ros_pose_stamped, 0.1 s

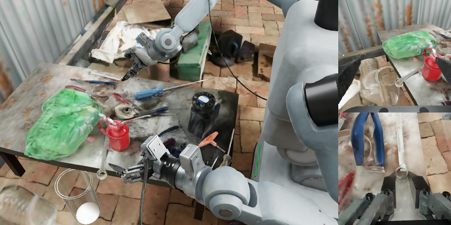R 673 -179 21, 66 9 -74, 4 -100 -9, 19. L 421 331 246, 93 -26 -26, -27 -96 -4, 101. Camera 169 717 859, 21 -66 -72, -95 -31 0
right_pose: {position: {x: 0.6727, y: -0.1794, z: 0.0208}, orientation: {x: -0.934, y: -0.005, z: -0.354, w: 0.048}}
right_gripper: {position: 0.0187}
left_pose: {position: {x: 0.4211, y: 0.3309, z: 0.2457}, orientation: {x: 0.784, y: -0.121, z: 0.605, w: 0.070}}
left_gripper: {position: 0.1014}

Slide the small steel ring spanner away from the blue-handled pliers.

right_pose: {position: {x: 0.6773, y: -0.1811, z: 0.0269}, orientation: {x: -0.933, y: -0.002, z: -0.358, w: 0.049}}
right_gripper: {position: 0.0000}
